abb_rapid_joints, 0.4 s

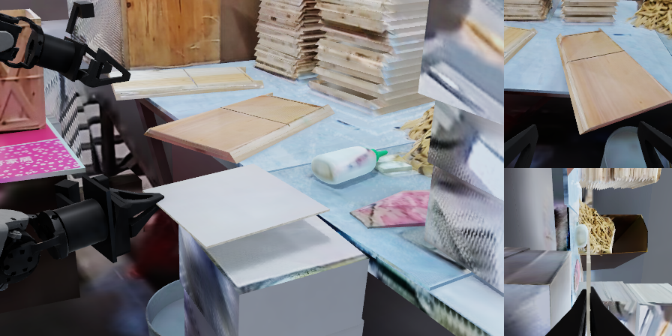R joints 31 -24 27 105 75 -22 -26, 368 -112 42, 98 19 1, -1 0 100, 3. L joints -31 3 2 -126 5 27 -1, 440 252 139, 92 2 -38, 3 -100 2, 89. Camera 88 -841 408, 47 79 -38, 86 -51 1
T_ROB_R: MoveAbsJ [31.1,-24.2,26.8,105.2,75.3,-21.6,-25.7], vmax, fine, tool0;
T_ROB_R: g_MoveTo 3.1;
T_ROB_L: MoveAbsJ [-31.1,3.4,2.5,-125.7,5.2,26.8,-0.8], vmax, fine, tool0;
T_ROB_L: g_MoveTo 89.2;

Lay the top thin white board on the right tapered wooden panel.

T_ROB_R: MoveAbsJ [23.2,-25.6,33.9,106.6,79.1,-13.9,-17.8], vmax, fine, tool0;
T_ROB_R: g_MoveTo 0.0;
T_ROB_L: MoveAbsJ [-31.2,3.3,2.2,-125.8,5.0,26.8,-1.0], vmax, fine, tool0;
